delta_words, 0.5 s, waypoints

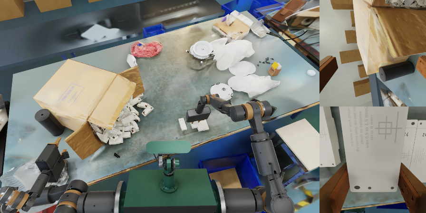R 214 1140 653, -1 100 9, 98 0 18, 36. L -484 848 364, -1 35 94, -1 94 -35, 72. Camera 1216, -2 82 57, 100 2 0

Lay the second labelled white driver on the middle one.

R right 1 down 14 near 2 tipnear 1 close 7 L right 0 tipaway 0
